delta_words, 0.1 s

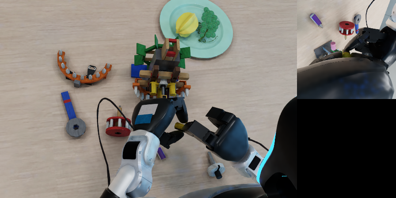R 198 581 211, -73 58 37, -64 -76 -7, 15, tips -33 75 131, -33 95 124, -59 42 53. L 185 589 215, 83 56 -5, 24 -28 93, 17, tips 24 71 117, 24 96 119, 54 44 49. Camera 728, 17 89 42, 98 -19 0

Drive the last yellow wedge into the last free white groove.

R up 1 tipaway 0 close 15i500501500 L left 12 up 8 away 1 tipaway 0 open 9t500499500i500500500
